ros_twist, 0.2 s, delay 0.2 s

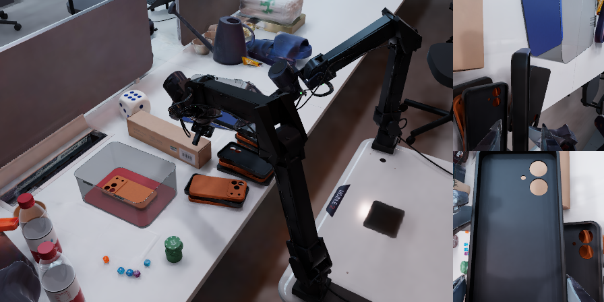R 337 18 146, 57 55 -61, -2 -73 -68, 81. L 409 60 174, 14 -71 -69, 1 -70 72, 34. Camera -120 866 853, 40 -66 -63, -85 -52 0

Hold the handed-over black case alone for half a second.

right_twist: {linear: {x: 0.000, y: 0.001, z: -0.001}, angular: {x: 0.01, y: 0.00, z: 0.01}}
right_gripper: {position: 0.067}
left_twist: {linear: {x: -0.003, y: -0.003, z: -0.002}, angular: {x: -0.02, y: 0.00, z: -0.03}}
left_gripper: {position: 0.000}
